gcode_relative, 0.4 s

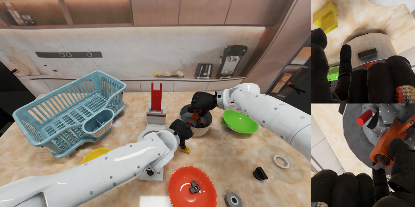R 600 -208 102, -4 4 -100, -65 -76 0, 26, tips -4 -134 185, -6 -164 184, -10 -141 106, 3 -138 95, 18 -131 88. L 457 -134 77, -15 -39 -91, 93 -37 1, 33, tips -9 133 183, -5 176 180, -14 141 92, 4 140 85, 17 139 82. Camera 170 -9 615, 70 1 -71, 1 -100 0

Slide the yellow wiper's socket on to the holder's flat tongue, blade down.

T1 G91 G1 X0.0 Y0.0 Z0.0 A0.0 B0.0 C0.0 S7.0
T2 G91 G1 X0.3 Y-3.4 Z-4.2 A0.0 B0.0 C0.0 S33.7
